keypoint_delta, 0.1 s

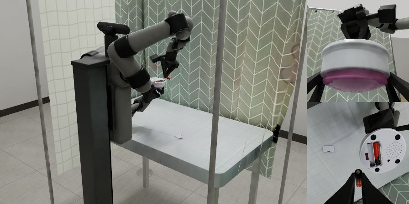R 65 483 1740, -22 96 15, -40 -23 89, 9. L 24 553 1782, 46 -77 -45, -70 -1 -71, 79. Camera 824, 0 34 94, 100 0 0

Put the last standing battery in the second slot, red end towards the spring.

R469494506519501503519505493 L500500500509500508492499491
